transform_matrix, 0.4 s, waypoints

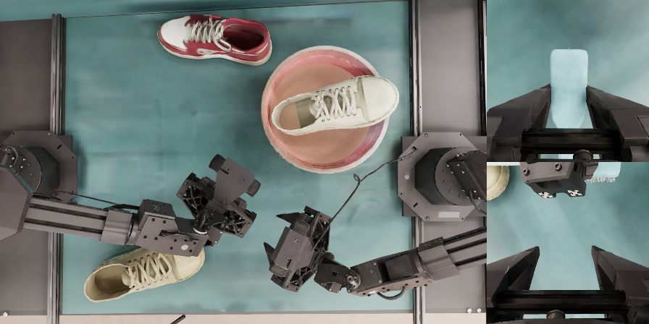R -113 -76 120, 26 58 -77, 90 -44 -3, 56. L -29 26 85, 35 -20 -92, -54 -84 -2, 30. Camera 4 -9 854, 3 0 -100, 0 -100 0
right matrix: 0.359 0.897 0.259 -0.113 0.682 -0.442 0.583 -0.076 0.637 -0.033 -0.770 0.120; gripper: 0.056
left matrix: 0.766 -0.542 0.346 -0.029 -0.505 -0.840 -0.200 0.026 0.399 -0.022 -0.917 0.085; gripper: 0.030

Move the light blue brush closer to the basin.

right matrix: 0.491 0.725 0.483 -0.127 0.526 -0.689 0.498 -0.099 0.694 0.009 -0.720 0.112
left matrix: 0.862 -0.252 0.440 -0.023 -0.235 -0.967 -0.094 -0.014 0.449 -0.022 -0.893 0.076; gripper: 0.000
